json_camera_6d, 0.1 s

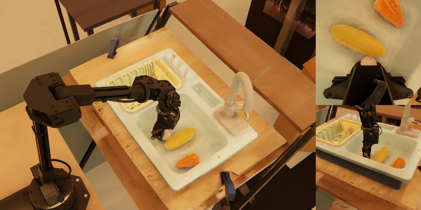R 9 72 856, -6 67 74, -49 62 -61, 22. Camera 776, 0 -60 -80
{"arm": {"position": [0.009, 0.072, 0.856], "rotation": [0.868, 0.403, -0.291, -0.493, 0.624, -0.607], "gripper": 0.022}}

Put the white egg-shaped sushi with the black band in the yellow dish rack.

{"arm": {"position": [0.007, 0.035, 0.816], "rotation": [0.869, 0.394, -0.300, -0.494, 0.644, -0.584], "gripper": 0.000}}
